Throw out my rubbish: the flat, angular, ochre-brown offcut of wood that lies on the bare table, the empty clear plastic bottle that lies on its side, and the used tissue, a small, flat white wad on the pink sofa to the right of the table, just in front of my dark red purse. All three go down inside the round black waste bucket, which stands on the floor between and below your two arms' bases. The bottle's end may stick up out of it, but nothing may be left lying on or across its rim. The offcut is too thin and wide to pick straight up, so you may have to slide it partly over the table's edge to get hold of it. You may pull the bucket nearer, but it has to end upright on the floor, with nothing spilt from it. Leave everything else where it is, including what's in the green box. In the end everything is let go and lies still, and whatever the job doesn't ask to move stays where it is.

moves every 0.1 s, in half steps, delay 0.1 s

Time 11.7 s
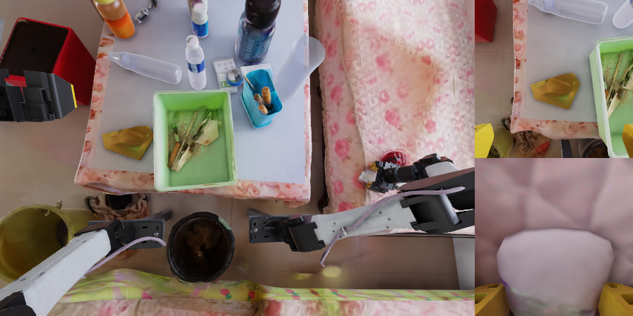C577 R663679264501600500465500406058 L431581289501589546600500498094

R487438496
R485384496500490502490
R498330502503480493490
R496294513509464482490
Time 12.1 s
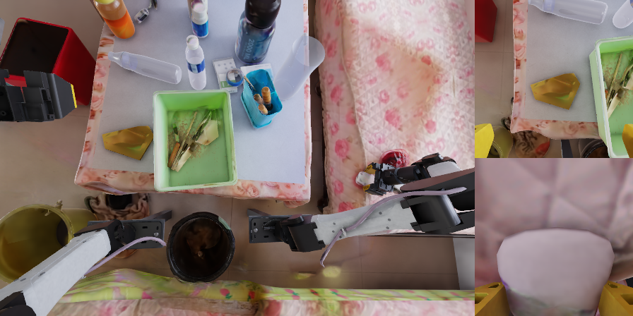C577 R656675261489599495468492406058 L431581289501589546600500498094

R487282518512454476490
R447310521512446478490
R404348518508444487490
R365398517505446493490
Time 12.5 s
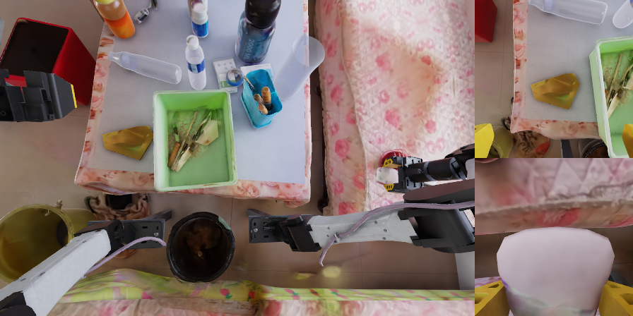C577 R649646263497600497490497401058 L431581289501589546600500498094

R351430519505448495490
R343446520505452495490
R345452522507456493490
R346458524507458493490
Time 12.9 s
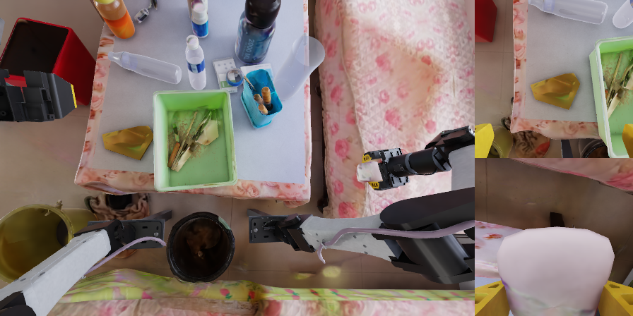C577 R621636265495600496519497402058 L431581289501589546600500498094

R348460524509462492490
R345464518507464495490
R344466512507468495490
R341470504506470497490
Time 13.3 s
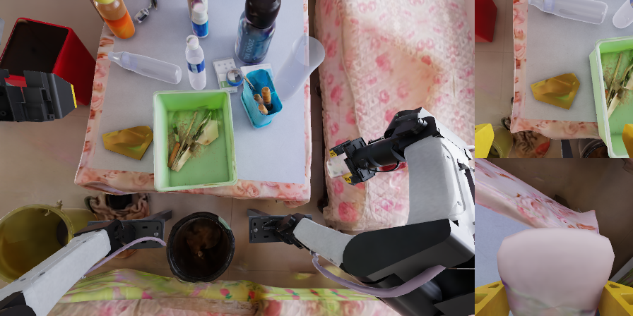C577 R594632269499600496547497412058 L431581289501589546600500498094

R342472498506472497490
R346474491506460499490
R350476487506448501490
R353480480506436501490
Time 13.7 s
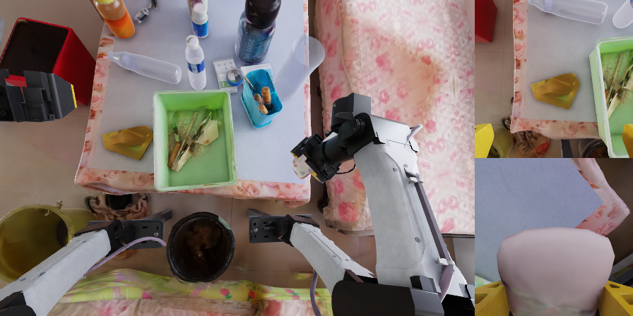C577 R565629269501600497571497430058 L431581289501589546600500498094

R354482476506432501490
R357482467505428503490
R360482463505428503490
R367482455503428504490
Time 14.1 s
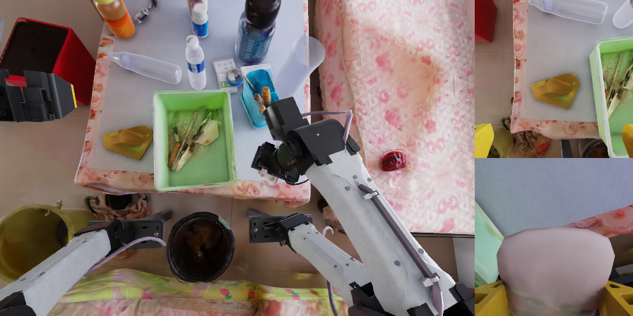C577 R539628264502600498596497471058 L431581289501589546600500498094

R368484453503426506490
R377486444505428507490
R385488430506428509490
R393494406507436515490
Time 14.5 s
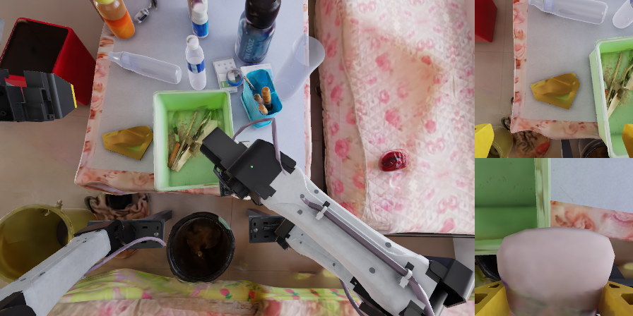C577 R519630252505600497598495517058 L431581289501589546600500498094

R398500389505444517490
R421510367503452518490
R447522353498460514490
R468534345498464511490
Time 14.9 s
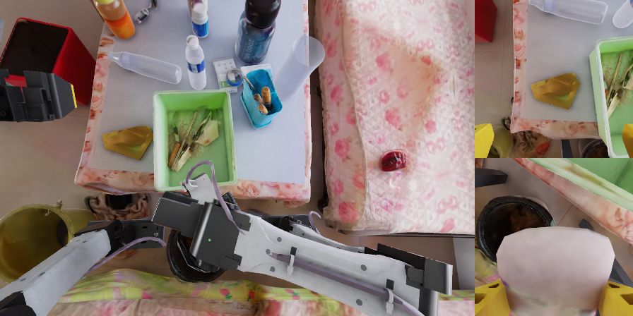C577 R503632232498600502583501555058 L431581289501589546600500498094

R472536345498468511490
R476556356498466511490
R480578368499464508490
R489606396501458508490
